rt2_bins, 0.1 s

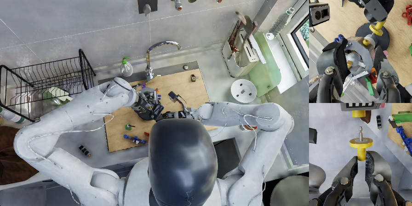R 324 54 193, -5 98 -19, 3 -19 -98, 11. L 364 88 274, 7 -47 -88, -76 54 -35, 36. Camera 50 48 1243, 32 1 -95, 1 -100 -1

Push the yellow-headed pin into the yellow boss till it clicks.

0 129 128 127 127 128 128 255 128 128 128 128 128 128 179
